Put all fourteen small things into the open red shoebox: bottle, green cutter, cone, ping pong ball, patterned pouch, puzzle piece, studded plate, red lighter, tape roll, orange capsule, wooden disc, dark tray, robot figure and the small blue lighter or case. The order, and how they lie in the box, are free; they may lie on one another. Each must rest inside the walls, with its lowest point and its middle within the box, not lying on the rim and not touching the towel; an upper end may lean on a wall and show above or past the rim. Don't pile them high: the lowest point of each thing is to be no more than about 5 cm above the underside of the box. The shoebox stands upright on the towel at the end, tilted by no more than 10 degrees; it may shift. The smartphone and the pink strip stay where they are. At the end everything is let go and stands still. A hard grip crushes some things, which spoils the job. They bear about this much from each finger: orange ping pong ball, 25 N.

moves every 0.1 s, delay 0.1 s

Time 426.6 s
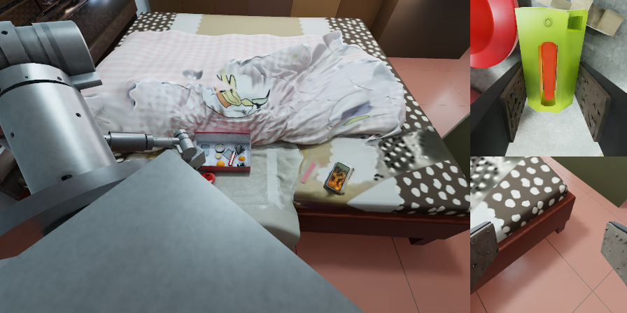C553 R696661304548568555575501434078e603622191 L448724386498600500436499424035e385604337 E542553

L500487501
L501475501
L506462507501505501490
L512451514501509501490
L524461526502520501504
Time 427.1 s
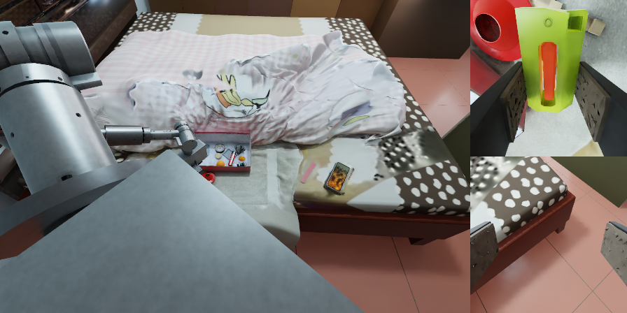C553 R696661304548568555575501434078e603622191 L451711387498600500432499427035e384602340 E542553

L535473538504529502500
L541488542504534502490
L545498544504539502490
L544503544505538502504
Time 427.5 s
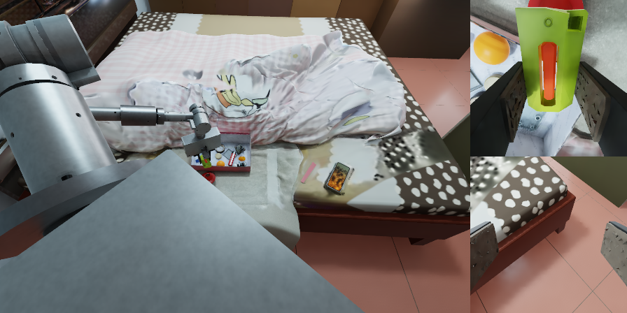C553 R696661304548568555575501434078e603622191 L464703403496600506406498465035e391599356 E542553

L546504546505537502500
L543511544504533502490
L541516542503528501490
L529519530502515500504
